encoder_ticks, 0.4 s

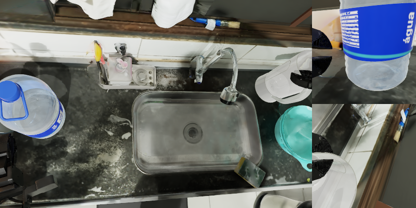R joints -32 -68 17 -91 -45 51 38, 567 -438 240, 61 36 -71, 51 -86 0, 11. L joints 41 41 13 -105 -41 14 9, 385 528 79, 92 23 -31, -30 -7 -95, 13. Camera 297 203 865, 25 -20 -95, -5 -98 19
1686,1277,2238,1016,1541,2629,2476,11,2511,2518,2194,849,1580,2202,2147,13

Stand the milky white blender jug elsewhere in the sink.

1782,1268,2201,984,1530,2552,2408,0,2511,2518,2194,849,1580,2202,2147,13
